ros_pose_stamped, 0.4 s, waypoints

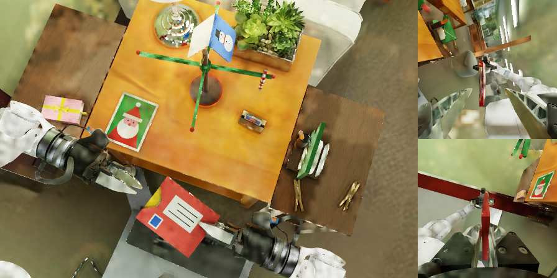R 245 -35 298, -1 100 8, 25 8 -96, 12. L 261 141 337, -7 -99 -9, -25 -7 96, 70. Camera 224 -60 1336, 20 9 -98, 39 -92 0
right_pose: {position: {x: 0.2448, y: -0.0347, z: 0.2981}, orientation: {x: -0.672, y: -0.091, z: -0.089, w: 0.730}}
right_gripper: {position: 0.0118}
left_pose: {position: {x: 0.2613, y: 0.1407, z: 0.3368}, orientation: {x: 0.730, y: -0.117, z: 0.062, w: 0.671}}
left_gripper: {position: 0.0702}

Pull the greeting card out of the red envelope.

right_gripper: {position: 0.0000}
left_pose: {position: {x: 0.2627, y: 0.1273, z: 0.3221}, orientation: {x: 0.733, y: -0.116, z: 0.061, w: 0.667}}
left_gripper: {position: 0.0320}
